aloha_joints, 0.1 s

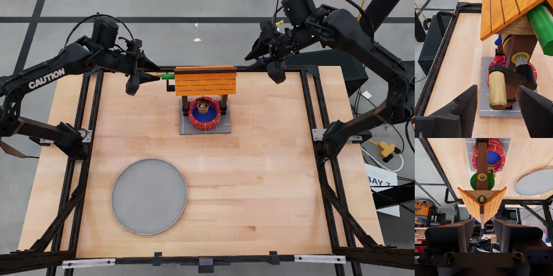R joints -41 83 88 -56 -31 -31, 168 -135 314, -2 77 -64, -100 -3 0, 32. L joints 52 75 55 -22 42 31, 201 153 218, 2 -87 -50, -100 -3 0, 35. Camera -304 6 933, 36 -2 -93, -2 -100 2
[0.909, 1.314, 0.953, -0.377, 0.724, 0.548, 0.44, -0.713, 1.449, 1.536, -0.976, -0.538, -0.543, 0.40]

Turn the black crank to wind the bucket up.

[0.941, 1.286, 0.975, -0.447, 0.748, 0.581, 0.45, -0.713, 1.449, 1.536, -0.976, -0.538, -0.543, 0.40]
